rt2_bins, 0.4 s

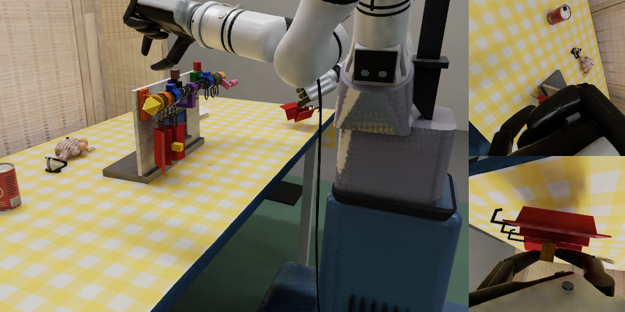R 258 -411 80, 61 -38 -70, 37 91 -17, 15, tips -7 80 131, -5 120 138, -14 89 85, -32 88 81, -51 93 79. L 346 302 301, 57 -16 -81, 71 -41 58, 25, tips 13 71 133, 16 120 140, 20 86 84, 37 87 77, 55 94 72. Camera -49 878 391, 36 -86 -35, -92 -39 0

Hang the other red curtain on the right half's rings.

0 128 128 136 128 128 128 255 128 128 128 128 128 128 128 128 128 128 128 128 128 128 128 128 128 128 128 128 128 179 128 128 128 128 128 128 128 128 128 128 128 128 128 128 128
